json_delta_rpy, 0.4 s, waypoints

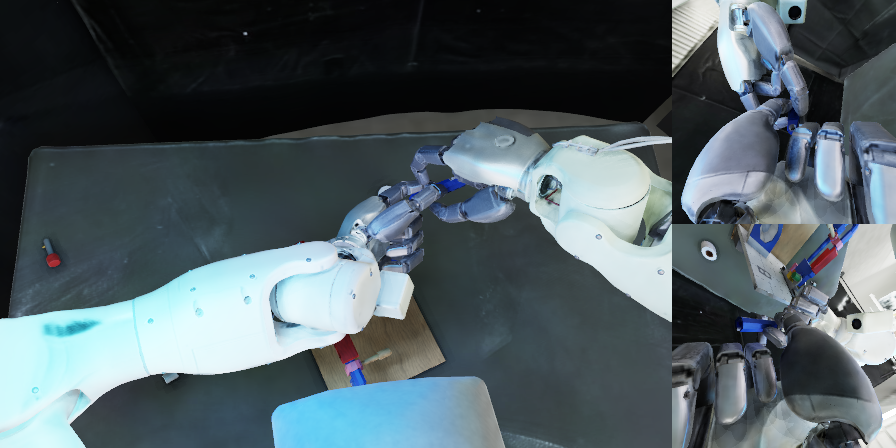R 459 -89 330, 1 42 -91, -95 -27 -13, 26, tips -42 -78 198, -38 -110 196, -20 -77 98, -1 -80 91, 17 -86 81. L 463 -100 329, 33 -94 9, 37 4 -93, 14, tips -42 86 192, -42 109 193, -20 75 101, 1 78 94, 18 84 83. Camera 176 51 1037, 33 -2 -94, -6 -100 0

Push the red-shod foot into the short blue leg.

{"right": {"position": {"x": 0.0, "y": -1.9, "z": 3.5}, "rotation": {"roll": -0.1, "pitch": 0.0, "yaw": 0.0}, "grip": 0.32, "middle": {"middle_x": 0.1, "middle_y": 0.1, "middle_z": 0.2}, "ring": {"ring_x": 0.1, "ring_y": 0.1, "ring_z": 0.1}}, "left": {"position": {"x": 0.0, "y": -0.4, "z": 1.0}, "rotation": {"roll": -0.4, "pitch": -0.1, "yaw": 0.2}, "grip": 0.00, "ring": {"ring_x": -0.1, "ring_y": 0.1, "ring_z": -0.1}}}
